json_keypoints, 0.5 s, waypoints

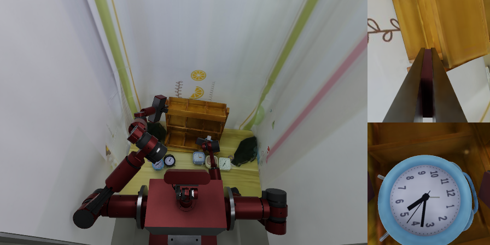R 563 -185 63, 58 -22 -79, -34 -94 1, 92. L 625 127 411, 69 -40 -60, -52 31 -80, 0. Camera -183 18 1401, 57 -1 -82, 1 -100 2
{"right": {"points": [493.5, -158.8, 157.8, 581.5, -132.0, 62.6, 543.8, -237.4, 63.9]}, "left": {"points": [542.5, 174.6, 483.2, 620.3, 129.9, 402.8, 630.7, 123.8, 418.7]}}

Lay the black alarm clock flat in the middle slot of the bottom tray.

{"right": {"points": [419.3, -135.6, 191.3, 491.0, -76.9, 96.6, 496.0, -188.8, 97.4]}}
